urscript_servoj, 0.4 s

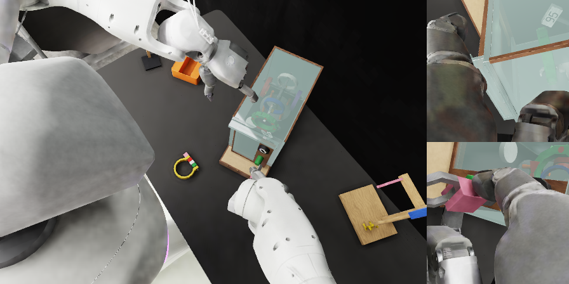R joints 112 -45 -43 112 8 -40 -29, 410 -108 162, 8 73 -68, -22 67 71, 17, tips -46 -80 192, -43 -104 192, -23 -75 100, -5 -78 94, 15 -85 83. L joints 120 -43 -33 99 -102 14 7, 476 84 263, 12 2 -99, 72 -69 7, 93, tips -56 48 198, -57 156 196, -17 76 102, 2 79 96, 21 80 84. Camera 180 -208 948, 24 29 -93, 77 -64 0
servoj([1.9630, -0.7918, -0.7551, 1.9563, 0.1346, -0.6910, -0.5042]) # right
rq_move(210) # right
set_thumb([-0.046, -0.080, 0.192]) # right
set_index([-0.043, -0.104, 0.192]) # right
set_middle([-0.023, -0.075, 0.100]) # right
set_ring([-0.005, -0.078, 0.094]) # right
set_little([0.015, -0.085, 0.083]) # right
servoj([2.0960, -0.7520, -0.5737, 1.7327, -1.7875, 0.2396, 0.1201]) # left
rq_move(11) # left
set_thumb([-0.056, 0.048, 0.198]) # left
set_index([-0.057, 0.156, 0.196]) # left
set_middle([-0.017, 0.076, 0.102]) # left
set_ring([0.002, 0.079, 0.096]) # left
set_little([0.021, 0.080, 0.084]) # left

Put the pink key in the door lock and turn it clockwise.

servoj([2.0039, -0.6955, -0.7389, 1.9014, 0.2211, -0.6960, -0.5328]) # right
rq_move(255) # right
rq_move(5) # left
set_index([-0.057, 0.155, 0.196]) # left
